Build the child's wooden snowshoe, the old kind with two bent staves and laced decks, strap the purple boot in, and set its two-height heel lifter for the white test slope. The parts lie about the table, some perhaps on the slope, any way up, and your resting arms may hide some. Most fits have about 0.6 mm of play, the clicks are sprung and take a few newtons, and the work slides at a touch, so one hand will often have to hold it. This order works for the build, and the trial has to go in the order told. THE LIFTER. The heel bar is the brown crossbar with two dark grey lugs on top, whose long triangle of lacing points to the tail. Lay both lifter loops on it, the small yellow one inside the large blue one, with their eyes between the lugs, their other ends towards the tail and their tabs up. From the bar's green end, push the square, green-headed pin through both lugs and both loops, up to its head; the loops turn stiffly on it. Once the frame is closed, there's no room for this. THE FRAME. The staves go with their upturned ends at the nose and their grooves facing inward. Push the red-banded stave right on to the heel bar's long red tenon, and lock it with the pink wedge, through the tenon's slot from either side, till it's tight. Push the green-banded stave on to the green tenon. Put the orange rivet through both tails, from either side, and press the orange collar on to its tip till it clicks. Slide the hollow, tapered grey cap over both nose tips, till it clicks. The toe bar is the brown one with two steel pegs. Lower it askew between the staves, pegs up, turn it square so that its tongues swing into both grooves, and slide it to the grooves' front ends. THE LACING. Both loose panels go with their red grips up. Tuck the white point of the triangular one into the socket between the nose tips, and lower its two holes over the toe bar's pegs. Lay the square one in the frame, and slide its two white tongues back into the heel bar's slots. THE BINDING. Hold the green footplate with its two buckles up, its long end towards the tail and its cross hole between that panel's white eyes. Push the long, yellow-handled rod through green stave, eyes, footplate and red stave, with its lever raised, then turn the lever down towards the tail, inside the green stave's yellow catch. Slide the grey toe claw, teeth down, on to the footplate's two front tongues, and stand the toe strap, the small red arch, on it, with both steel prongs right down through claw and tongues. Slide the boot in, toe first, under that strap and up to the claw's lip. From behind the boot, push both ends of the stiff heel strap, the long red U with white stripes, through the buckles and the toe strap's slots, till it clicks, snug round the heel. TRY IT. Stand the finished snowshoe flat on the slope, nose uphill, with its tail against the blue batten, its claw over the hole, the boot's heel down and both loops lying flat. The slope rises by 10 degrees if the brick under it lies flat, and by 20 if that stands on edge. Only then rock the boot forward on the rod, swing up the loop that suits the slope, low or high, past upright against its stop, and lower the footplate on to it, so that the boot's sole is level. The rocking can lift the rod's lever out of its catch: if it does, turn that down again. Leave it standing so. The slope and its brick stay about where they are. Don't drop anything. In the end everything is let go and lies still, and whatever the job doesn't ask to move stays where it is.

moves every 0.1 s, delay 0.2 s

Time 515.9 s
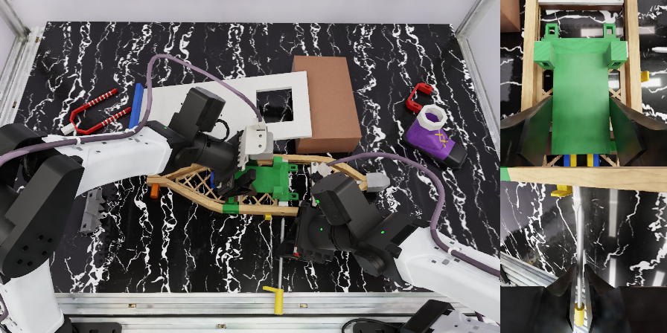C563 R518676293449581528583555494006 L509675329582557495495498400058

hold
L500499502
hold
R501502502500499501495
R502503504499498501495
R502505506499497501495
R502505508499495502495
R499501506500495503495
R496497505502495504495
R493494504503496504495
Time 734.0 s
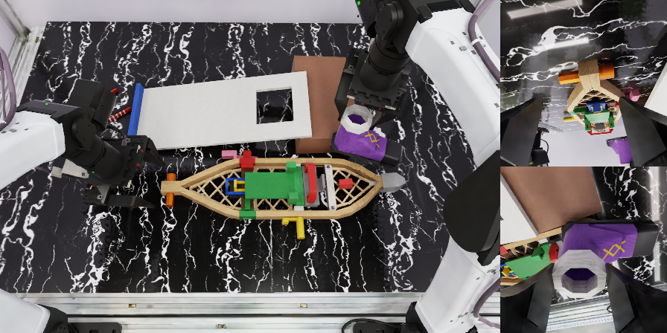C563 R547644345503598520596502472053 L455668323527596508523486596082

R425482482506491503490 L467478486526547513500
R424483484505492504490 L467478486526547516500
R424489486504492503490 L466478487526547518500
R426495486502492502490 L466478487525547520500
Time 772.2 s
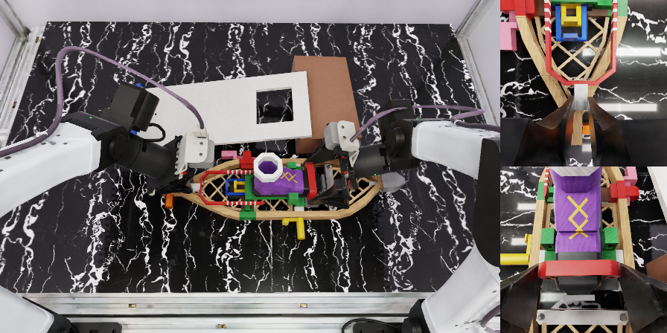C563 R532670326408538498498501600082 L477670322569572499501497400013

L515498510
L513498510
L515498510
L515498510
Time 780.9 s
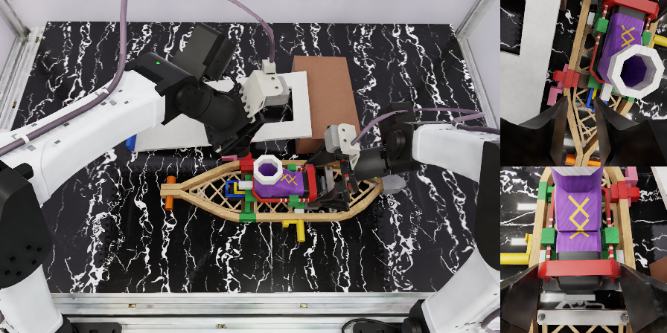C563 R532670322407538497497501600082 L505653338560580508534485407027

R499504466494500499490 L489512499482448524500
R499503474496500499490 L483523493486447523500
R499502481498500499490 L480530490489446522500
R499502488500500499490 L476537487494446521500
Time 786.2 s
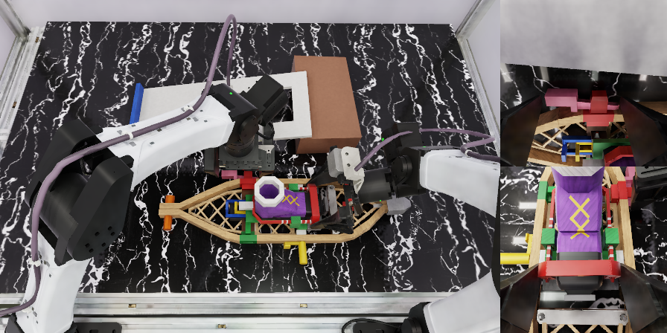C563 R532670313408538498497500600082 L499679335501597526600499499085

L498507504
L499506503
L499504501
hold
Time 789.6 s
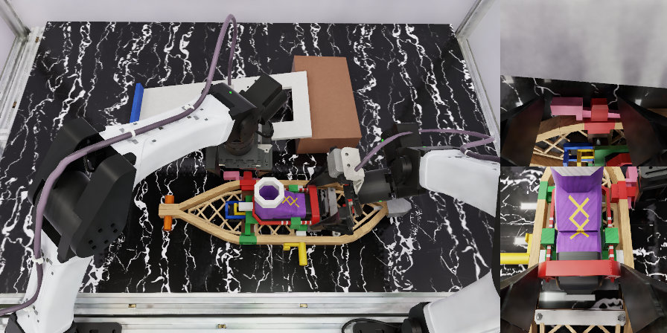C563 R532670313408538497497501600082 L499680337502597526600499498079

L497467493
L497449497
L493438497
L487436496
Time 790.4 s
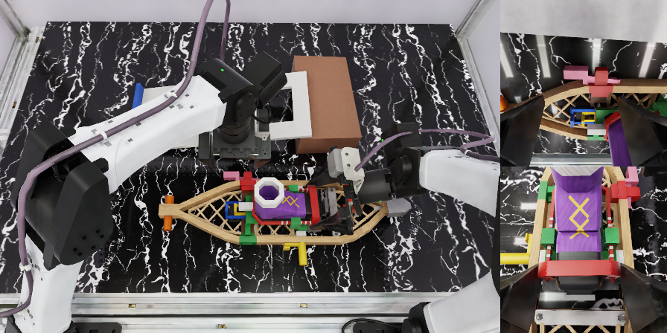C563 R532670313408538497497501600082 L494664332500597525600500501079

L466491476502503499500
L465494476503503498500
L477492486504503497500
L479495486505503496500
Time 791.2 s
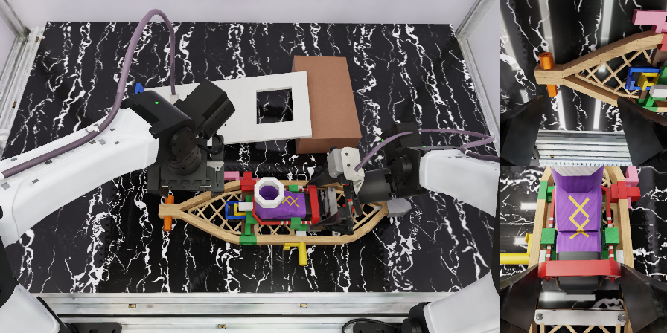C563 R532670313408538497497501600082 L473665314497598522600503501079

L490508491504503496500
L488513487503503498500
L489510488503503498500
L493506493504503497500
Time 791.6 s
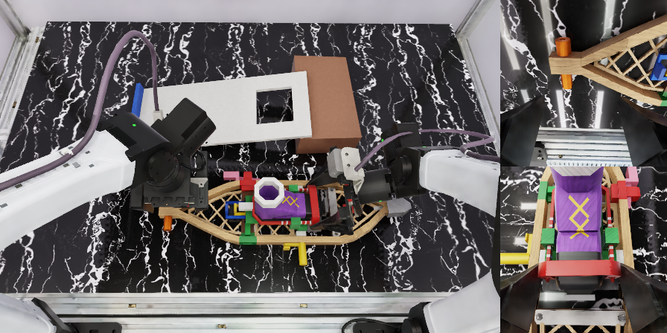C563 R532670313408538497497501600082 L467668309497598522600503501079

L495504496504503497500
L496504496504503497500
L496503497503503497500
L496504496503503498500
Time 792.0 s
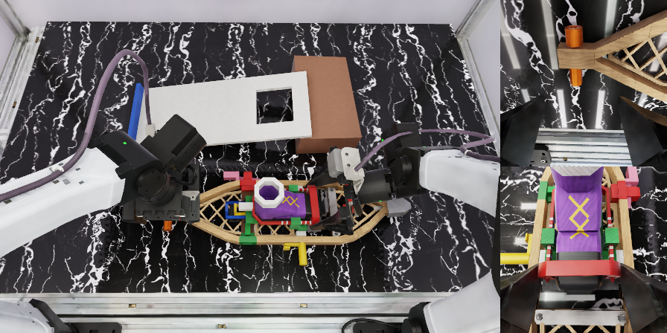C563 R532670313408538497497501600082 L465670306498597523600502501079

L496503497503503498500
L496504496503503498500
L497502497502503498500
L499500499503503498500
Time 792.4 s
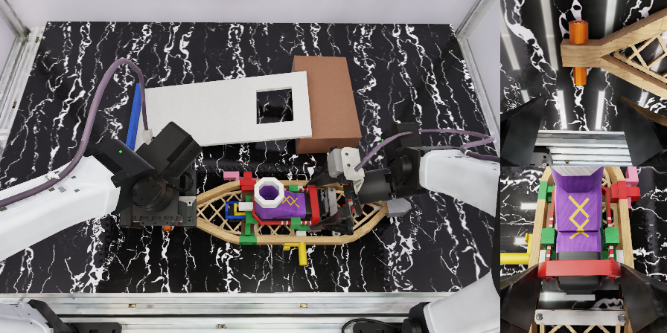C563 R532670313408538497497501600082 L464672304498597523600502501079

L500498501503503498500
L500498501502502498500
L500498501502502498500
L500499500502503498500
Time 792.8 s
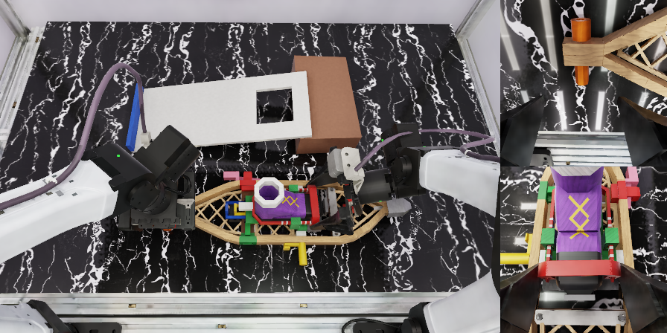C563 R532670313408538497497501600082 L463672304499597524600501501079

L500499500502502498500
hold
hold
hold
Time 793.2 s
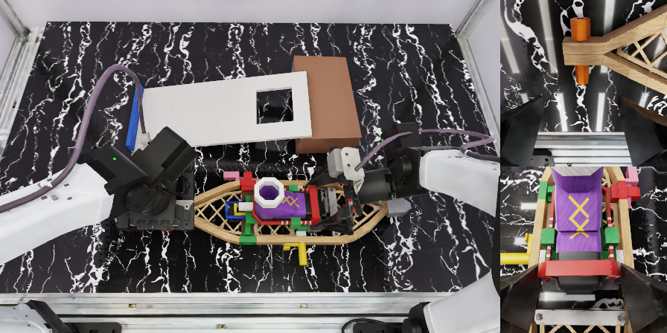C563 R532670313408538497497501600082 L463672304501597525600500499079

hold
hold
hold
L499501500499500501460
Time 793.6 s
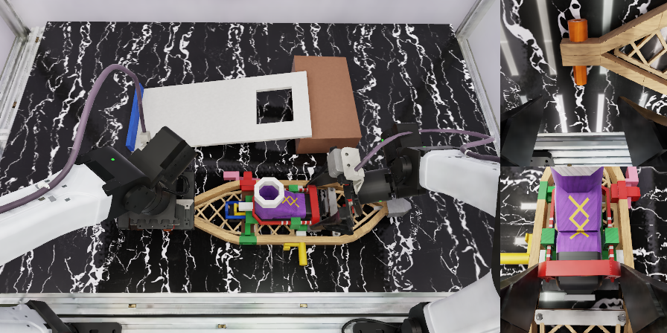C563 R532670313408538497497501600082 L463672304501597526600499498079

L499501500499500501460
L499501500499500501470
hold
hold
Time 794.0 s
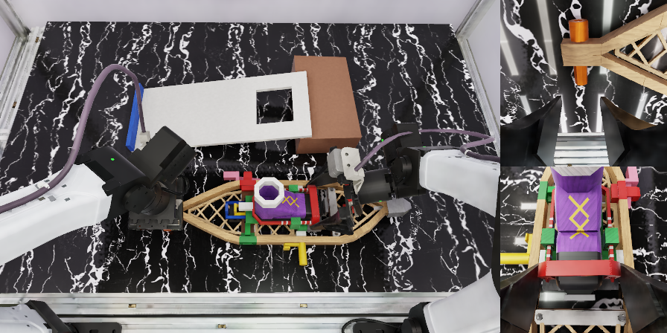C563 R532670313408538497497501600082 L463672304501597526600499499039

hold
hold
hold
hold
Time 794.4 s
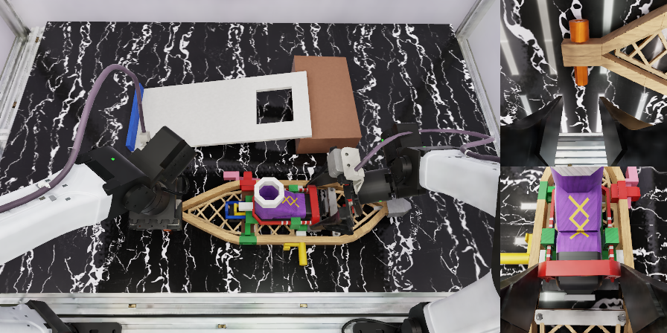C563 R532670313408538497497501600082 L463672304501597525600499499038

hold
L501498500
L501498501
L501498501
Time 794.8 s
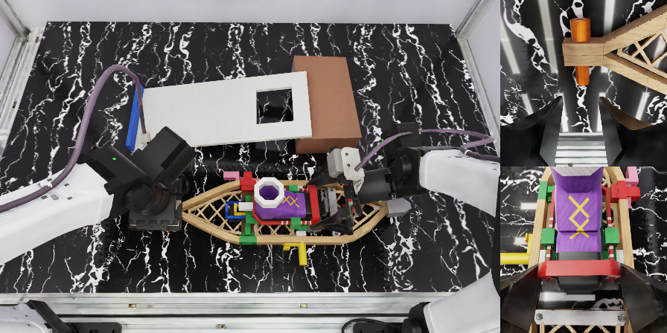C563 R532670313408538497497501600082 L463672304500597525600500498038

L502498502
L501498501
L501499501
hold
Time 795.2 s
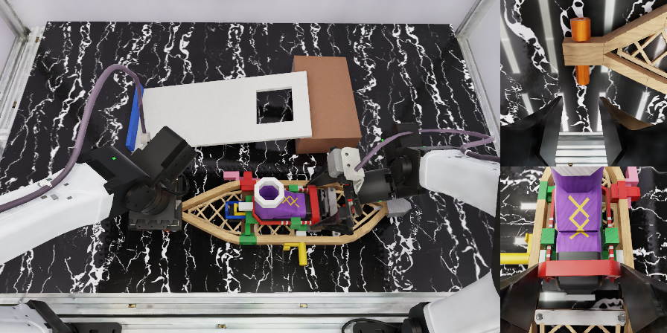C563 R532670313408538497497501600082 L463672304501597525600500498038

hold
L501508502502500499500
L501514503502499498500
L501517504503499497500
L499520503
L499519503
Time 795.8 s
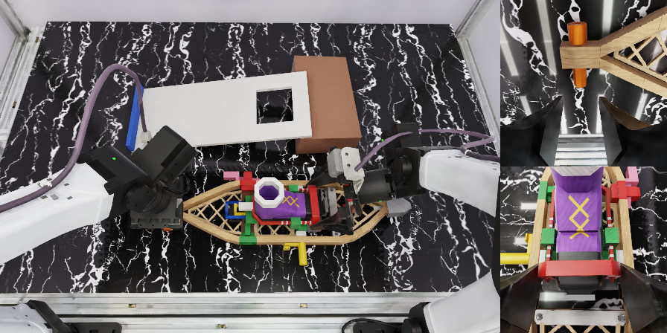C563 R532670313408538497497501600082 L464673305502596526600499499038

L500517503
L500516503
L500514501
L499514501
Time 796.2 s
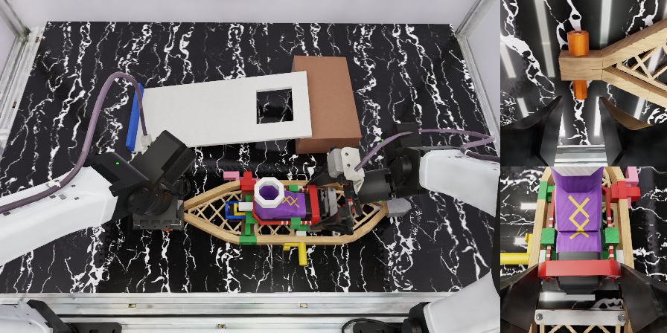C563 R532670313408538497497501600082 L464677306502596527600498500038

L499514500
L498513499
L498511499
L498509498
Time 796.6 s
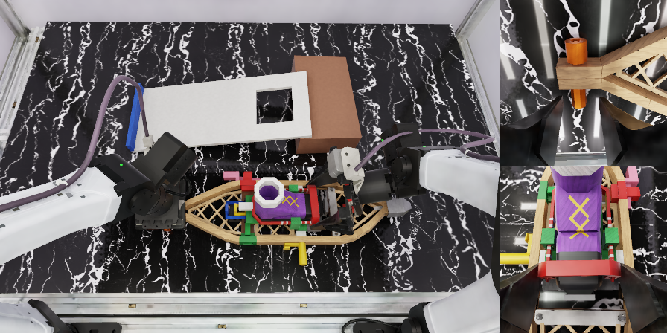C563 R532670313408538497497501600082 L464679307503596528600497500038

L498507498
L497507497
L497507496
L497506497
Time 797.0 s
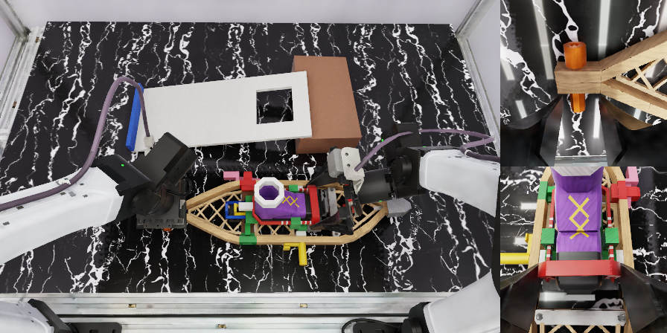C563 R532670313408538497497501600082 L464680308503596528600497499038

L499504498
hold
hold
hold
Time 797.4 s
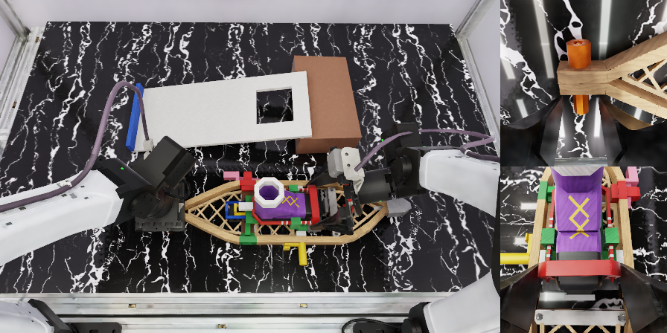C563 R532670313408538497497501600082 L463681307503596527600497499038

L500500500500500500468
L500500500500500500468
L501500501500500500479
L500500500500500501491
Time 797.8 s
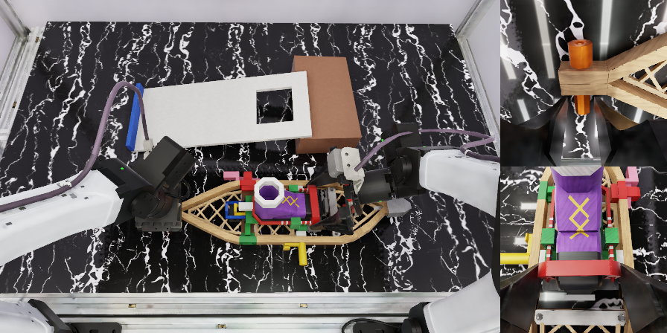C563 R532670313408538497497501600082 L463681307503596527600497499022

L500500500500500501491
L500500500500500501491
hold
hold
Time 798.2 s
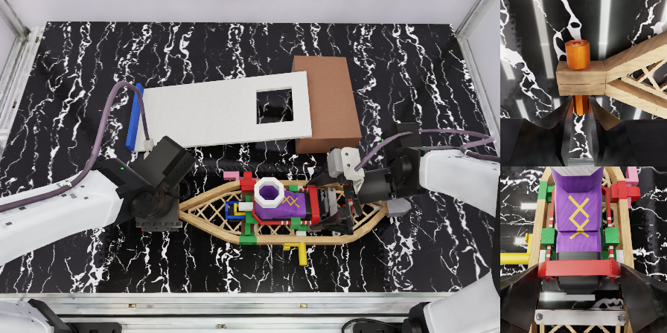C563 R532670313408538497497501600082 L463681307503596527600497499016

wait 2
R499497501501500501490 L500499501501500500490
R499495502501500502490 L501498501501501499490
R498492502501500503490 L501497502
R497488502502499504490 L501495502
R497485504502499504490 L501491502
R497482504502499504490 L502488502
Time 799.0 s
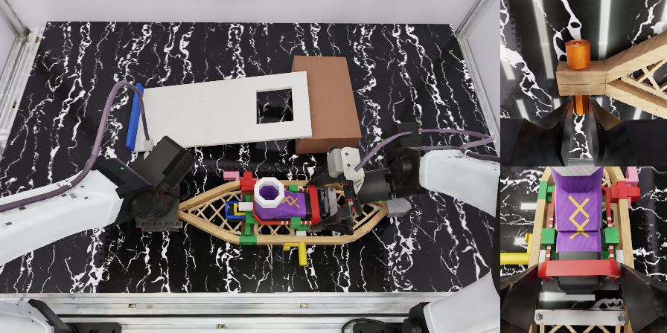C563 R532670313408538497497501600082 L463681307503596527600497499016

R497478504502500504490 L502483503
R497473504502500504490 L501478504
R496474504502500505490 L501479504
R496475503503500506490 L501481505503501499490
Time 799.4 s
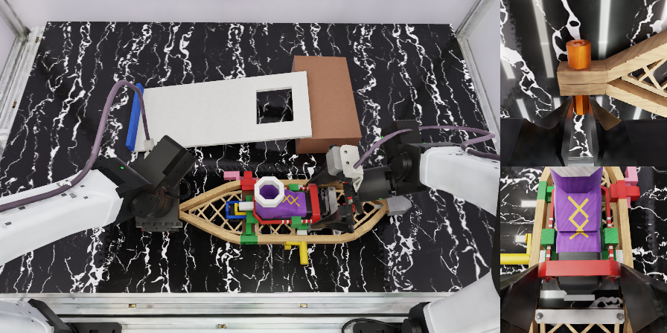C563 R533670313408540497497502600082 L464681306503597526600497499015

R495476502503500507490 L500484504503501499490
R495476502503500507490 L500485504503501499490
R495476502503500507490 L500485505503501499490
R495476502503500507490 L500485505504501499490
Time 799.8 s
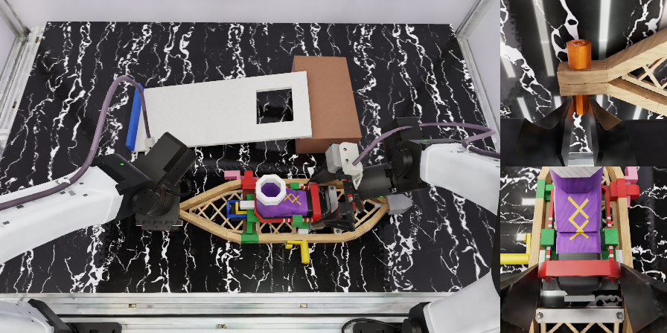C563 R533669314409541496497502600082 L464680306503597525600497498015

R495477502504500507490 L500486505504500499490
R495480503504500507490 L500491505503500499490
R494485503503499507490 L500495505
R494489502501499507490 L500500504
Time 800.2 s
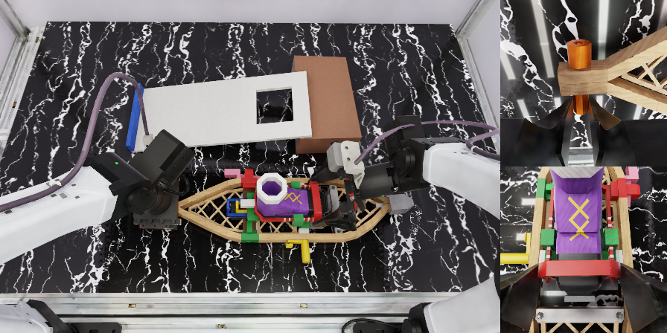C563 R533666313409541497497501600082 L464676307505596527600496497015

R494492501501499507490 L500501503
R495493500501499506490 L500502502
R495495500501499506490 L501502501
R496496500500499505490 L501502501
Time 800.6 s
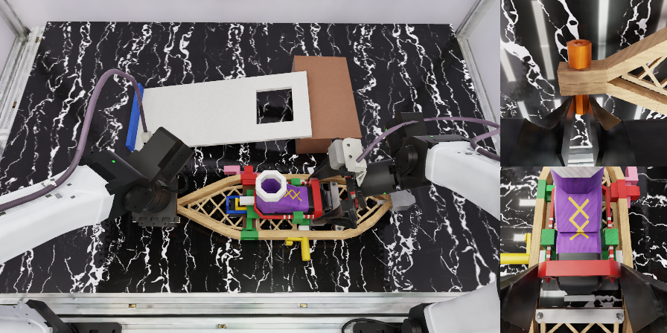C563 R532665314408540497497500600082 L464676307504596528600496497015

R496497500500500504490 L502502501
R497497500500500503490 L503502501
R498498500 L503501501
L504501500
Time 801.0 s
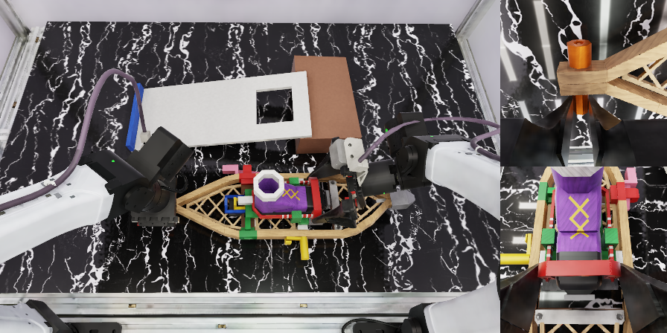C563 R532664314408538497497499600082 L463676307503596528600497498015

L504501500
L504501500
L504501500
L504501500
L504500500
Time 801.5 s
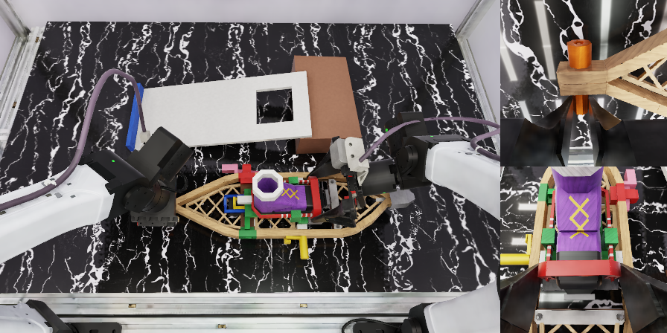C563 R532664314407538497497499600082 L463676308503596528600498498015

L503500501
R499500498 L502500501
R496489505499500499490 L500495508500500496490
R493478512499500497490 L498490515500500494490
R491468520500500494490 L497485521500500492490
R488461525502500491490 L496481524501501492490
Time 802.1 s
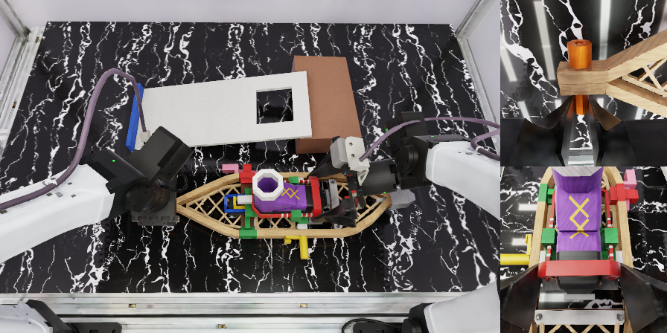C563 R532663315407537498498500600082 L463676309506596528600495498015

R489462525501500489490 L496480525501503492490
R491467522500501487490 L498481522500504492490
R492473526499501487490 L498483526499505492490
R491480530498501487490 L497485530498505493490
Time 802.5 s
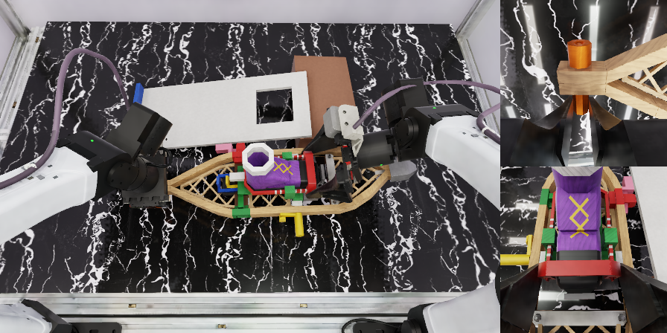C563 R528649324409541498497497600082 L460671318512594531599487501015

R491491536497501488490 L495490535498505495490
R490499538498501489490 L493493538498505497490
R494502527498501491490 L495495526499505498490
R493503527499501492490 L494495527499504499490
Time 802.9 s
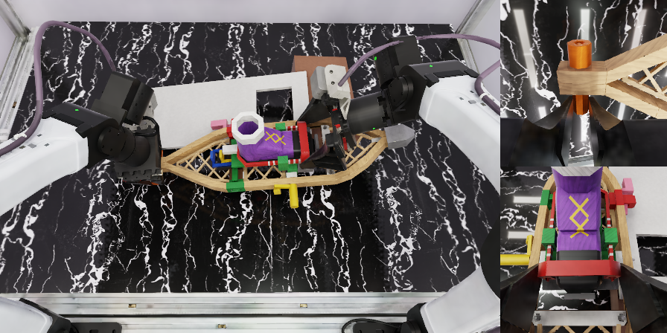C563 R525644334411545498497498600082 L458668328516594530599483501015

R491500530500501493490 L493494530499504499490
R492497527502501493490 L494494527499503499490
R490496532503500494490 L492495532
R489496532502500494490 L491495531499503500490
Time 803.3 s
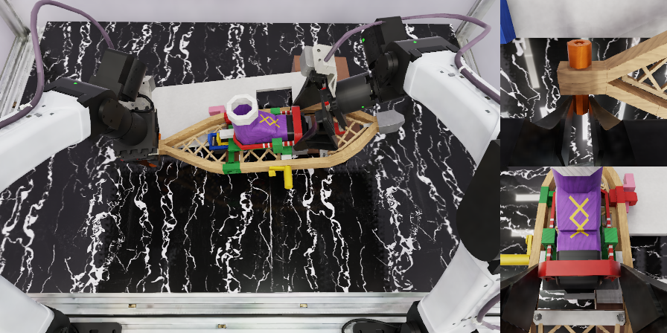C563 R522645346412547497498502600082 L456668340517594530598482500015

R490495528502500494490 L493495526499503500490
R489496530503500494490 L492496531
R489496527502500494490 L492496527499503499490
R490494525502500494490 L493495524499503499490
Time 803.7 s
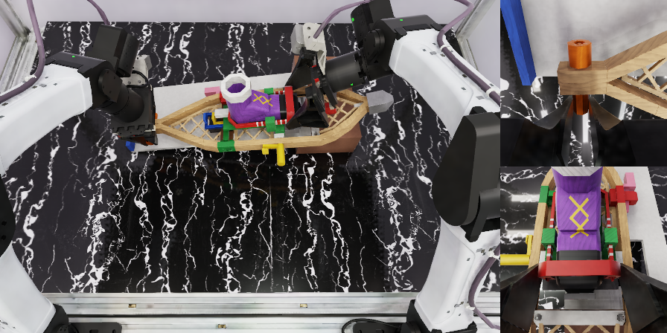C563 R520646356412547498498501600082 L453668350517594530598482499015

R490497523503500494490 L493497524
R492498517502500493490 L495499517498503500490
R493498515502500493490 L497499514498503500490
R494499513502500493490 L497499513498503499490
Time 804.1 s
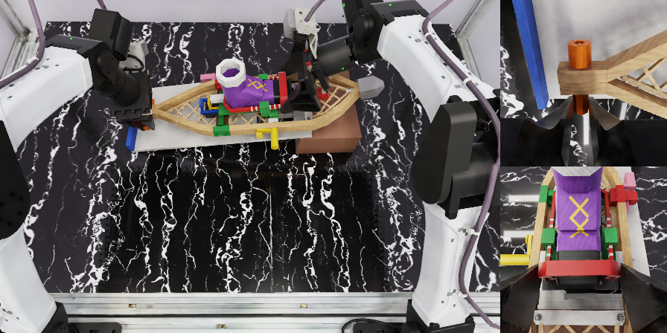C563 R517646365412547498498501600082 L451668359517594530598482499015

R495498506502500493490 L498498506498502499490
R496500501502500493490 L499499501498502499490
R497501498502500493490 L500501498
R497503499503500493490 L501503498
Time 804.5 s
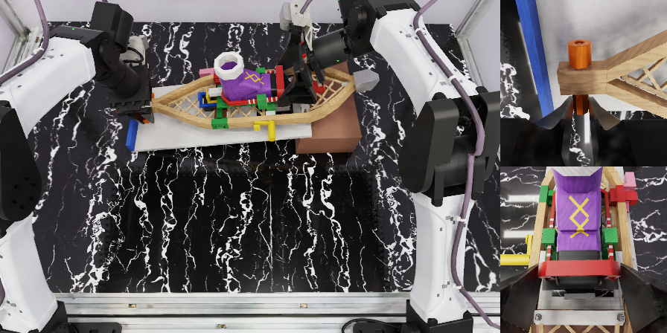C563 R516648369412547497498502600082 L450669363517594529598482499015

R497506499503500493490 L500506499
R497509499502500493490 L500508499
R497511499502500493490 L500510499
R497511498502500494490 L500508498
R497509498502500494490 L500507498
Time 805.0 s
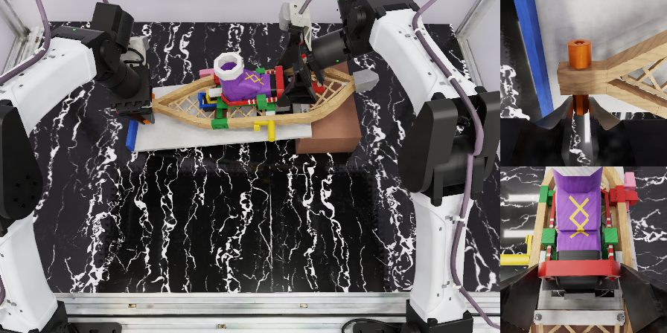C563 R516648369412547497498502600082 L450670363517594529598482498015

R497507498502500494490 L500505497
R497503498502500494490 L500503498
R497503498502500494490 L500502498
R497503498502500494490 L500502498
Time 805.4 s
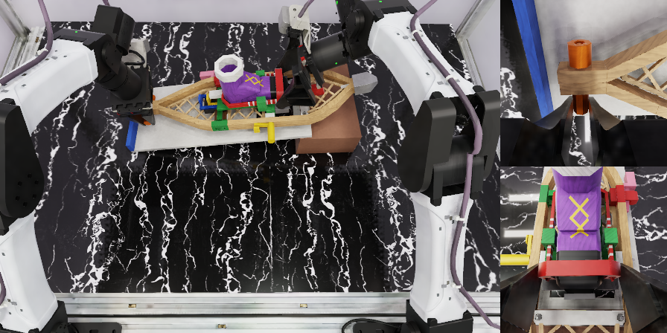C563 R516650369412547497498502600082 L450671363517594529598482498015

R498503498502500494490 L501502498
R499502498502500495490 L502501498
R501501499502500496490 L503500499
R502499499502501497490 L502499500
R502495500 L502499501
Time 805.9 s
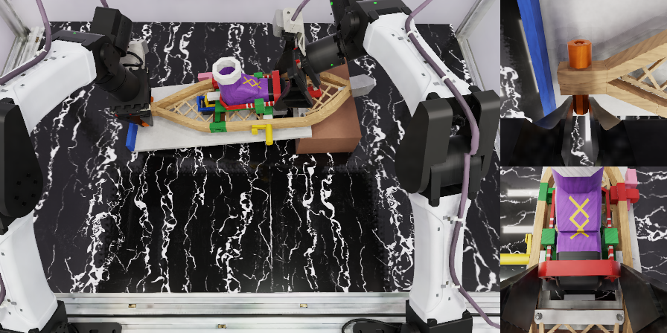C563 R515652369414551497498502600082 L448672363517595528598483498015

R502494500 L502499501
R502492500 L502499500
R502493500 L502499500
R502493500
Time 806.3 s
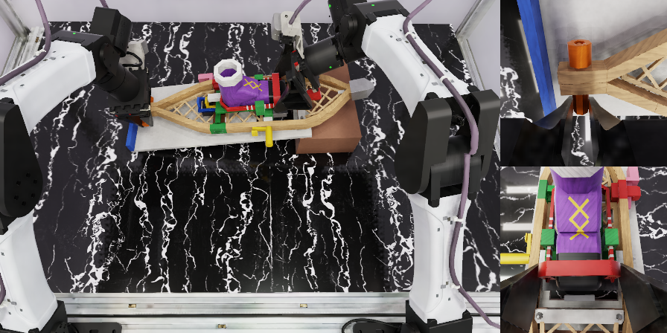C563 R515652369415552497498502600082 L449672363518594528598482498015

R501494500
R500495500
R500496500
R500498501
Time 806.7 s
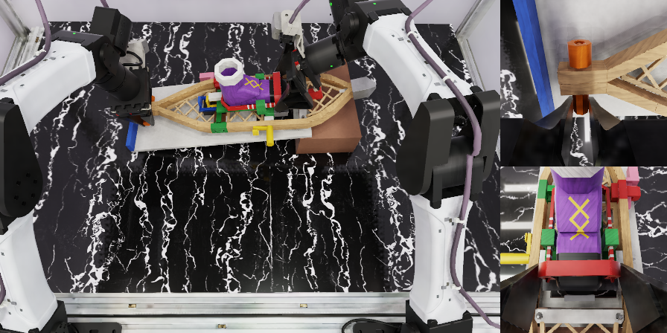C563 R516651368415553498498501600082 L449672363519594529598481498015

L499500498
L499500498
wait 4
R498501501 L499502500500501500490
R496504501500499500490 L499504501501501499490
R494506502 L497507501
R492508503 L495509502
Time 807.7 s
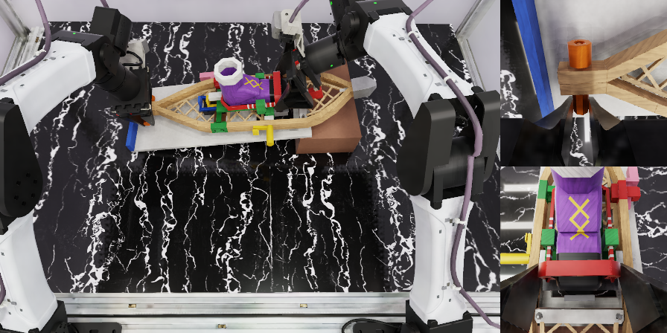C563 R516651368415553498498501600082 L449672363519594529598481498015

R493508504 L496506503
R493510505 L495506505
R494513506 L496507506502500499490
R494515506 L495507506
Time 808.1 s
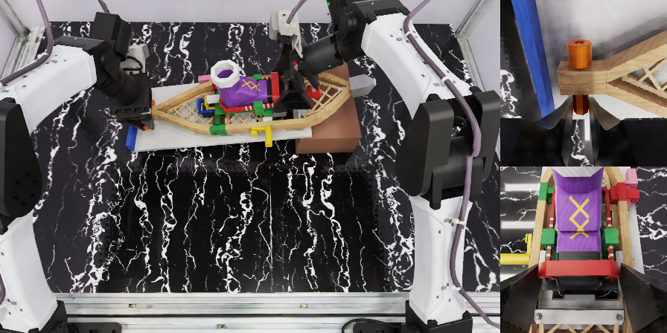C563 R514651368415553498498501600082 L449675362519594528598481498015

R494517506 L496508505
R494519505 L496508505
R495521504 L496508504
R496520504 L496507503
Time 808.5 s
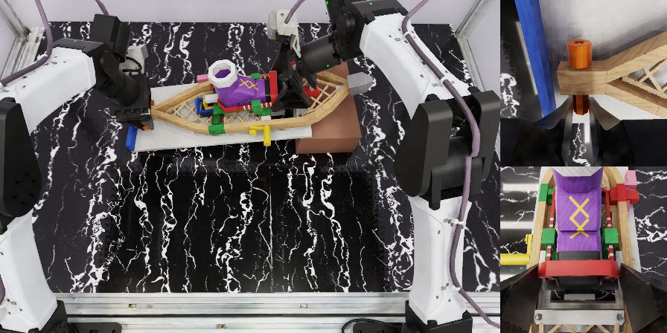C563 R513651369415553498498499600082 L448676363519594529598481498015

R497519503 L497506503
R497517503 L498505503
R497517503 L498505503
R497516503 L498505503
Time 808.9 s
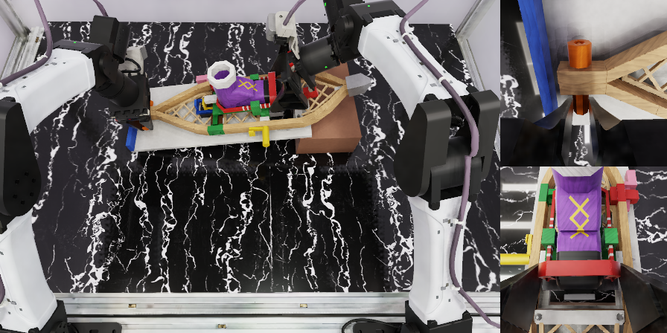C563 R513652369415553498498499600082 L448676363519594529598481498015

R498516503 L498504502
R498515503 L500503501
R498514502
R499514502
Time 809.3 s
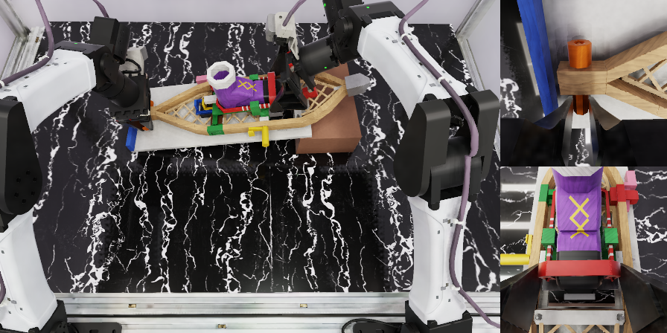C563 R513653369415552499498499600082 L447677364519594529598481498015

R500511501
R501508500
R501507500 L502499500
R501507500 L502499500
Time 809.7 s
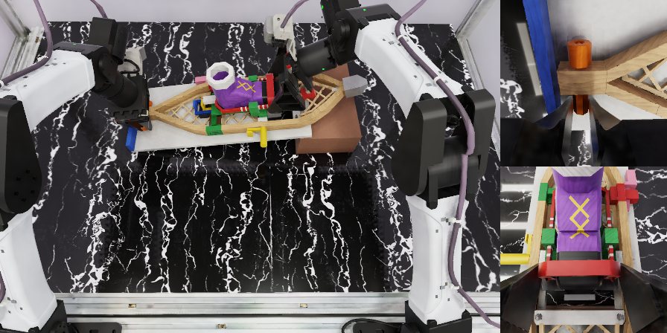C563 R512654369415552499498499600082 L447678364519594529598481498015

R501506500 L502499500
R501506500 L502499500
R501506499 L502499500
R501506500 L502499500
